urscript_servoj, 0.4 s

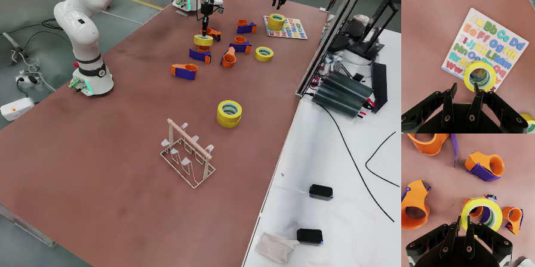R joints 67 53 -1 -63 -9 102 49, 307 111 107, 8 -27 -96, 35 -89 28, 21. L joints -9 28 24 -107 -15 130 -29, 612 678 141, -2 0 -100, 79 -61 -1, 52. Camera 851 -1134 873, -22 55 -80, 89 45 6
servoj([1.1730, 0.9202, -0.0114, -1.0977, -0.1547, 1.7774, 0.8576]) # right
rq_move(195) # right
servoj([-0.1617, 0.4950, 0.4107, -1.8687, -0.2692, 2.2754, -0.4986]) # left
rq_move(107) # left

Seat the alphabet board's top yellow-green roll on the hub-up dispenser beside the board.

servoj([1.1768, 0.9650, -0.0189, -1.0360, -0.1596, 1.7711, 0.8577]) # right
rq_move(254) # right
servoj([-0.1586, 0.4955, 0.4107, -1.8690, -0.2720, 2.2930, -0.4840]) # left
rq_move(108) # left
